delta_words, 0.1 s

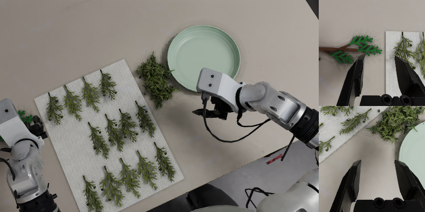R 94 832 265, -68 71 18, 27 2 96, 47. L -315 846 219, -30 70 65, 91 0 41, 41. Camera 926, 0 96 29, 100 0 0

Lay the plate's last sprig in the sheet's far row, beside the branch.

R right 0 open 1 L left 17 down 2 near 18 tipright 1 open 1
